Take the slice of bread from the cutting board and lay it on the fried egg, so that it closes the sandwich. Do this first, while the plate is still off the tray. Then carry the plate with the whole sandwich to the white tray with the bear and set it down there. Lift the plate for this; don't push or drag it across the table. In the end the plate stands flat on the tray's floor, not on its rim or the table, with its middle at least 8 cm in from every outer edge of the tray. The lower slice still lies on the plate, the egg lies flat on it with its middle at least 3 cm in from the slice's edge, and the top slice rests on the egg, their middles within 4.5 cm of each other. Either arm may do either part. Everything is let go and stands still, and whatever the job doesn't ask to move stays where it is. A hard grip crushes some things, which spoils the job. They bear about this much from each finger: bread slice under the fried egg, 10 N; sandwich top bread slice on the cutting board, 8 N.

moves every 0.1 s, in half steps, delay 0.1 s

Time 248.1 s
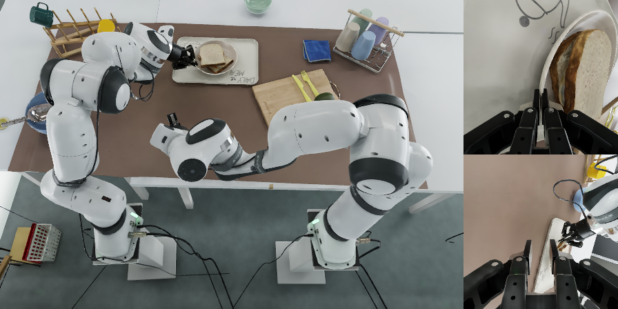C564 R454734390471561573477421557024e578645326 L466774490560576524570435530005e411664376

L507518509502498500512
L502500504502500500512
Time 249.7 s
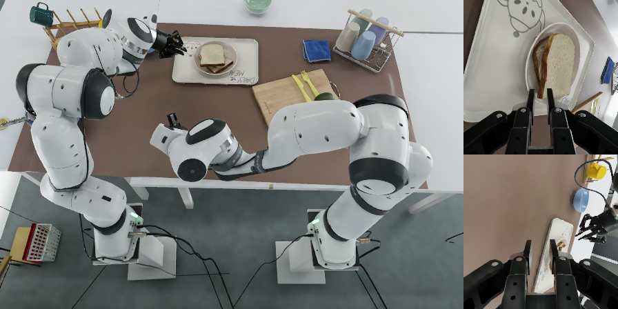C564 R454734390471561573477421557024e578645326 L455754489561574528568433529017e405655365

L490500479496502504500
L491492487
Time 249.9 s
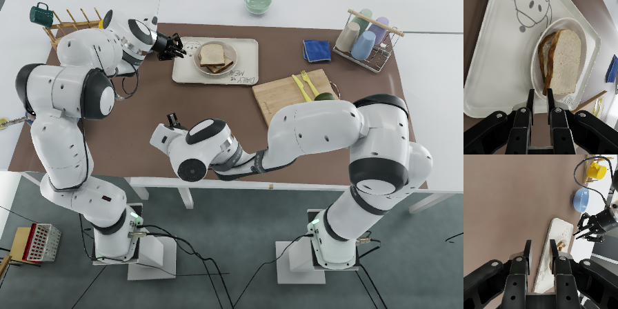C564 R454734390471561573477421557024e578645326 L455756487560575526569434530017e405655365

L495492493
L496496496
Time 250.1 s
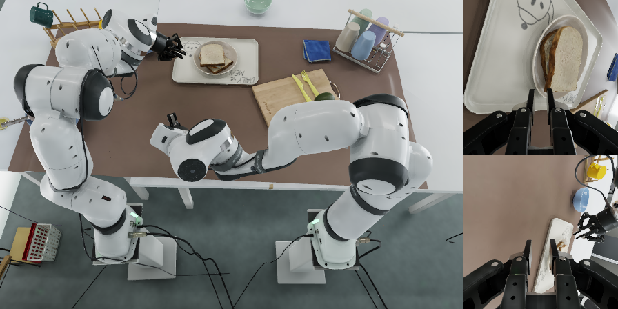C564 R454734390471561573477421557024e578645326 L454755486560576526570435530017e405655364

hold
hold
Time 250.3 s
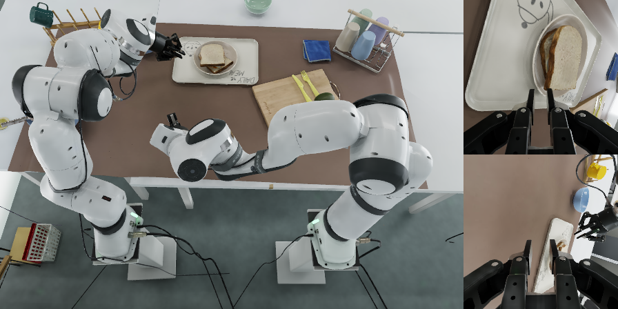C564 R454734390471561573477421557024e578645326 L454754486560576526570435530017e404654363

L502504504
L502502504
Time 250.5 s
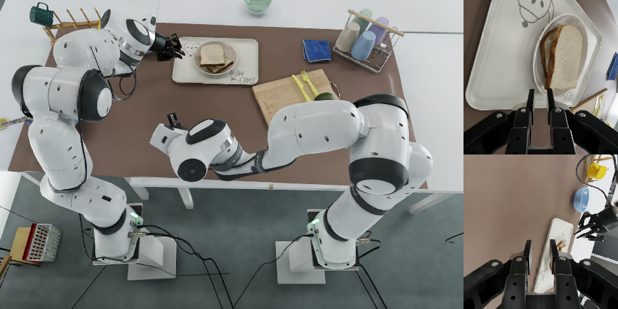C564 R454734390471561573477421557024e578645326 L454755486560576526570435530017e404654363

L501502506
L501502506
L501502506
L501502506
L501502506
L501502506
L501502506
L501502506
L501502506
L501502506
L502502504
L502502504
hold
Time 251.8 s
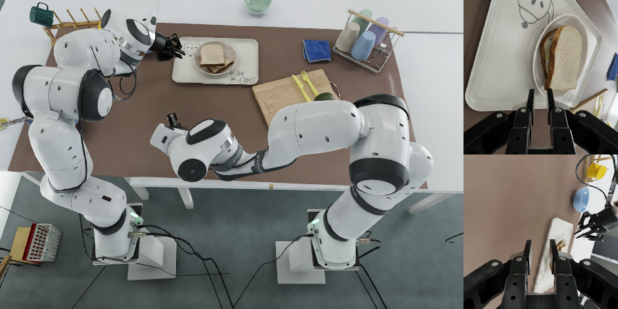C564 R454734390471561574477421557024e578645326 L454755486560576526570435530017e404654364

hold
hold
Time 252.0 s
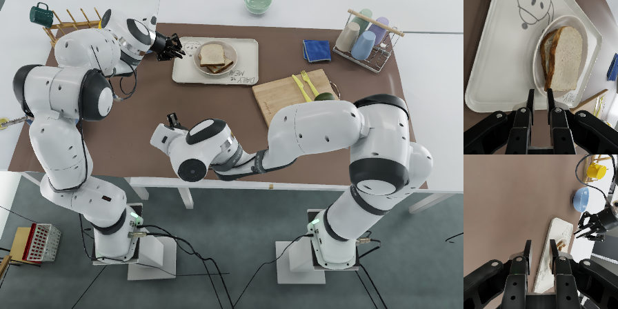C564 R454734390471561574477421557024e578645326 L454755486560576526570435530017e405654364

done
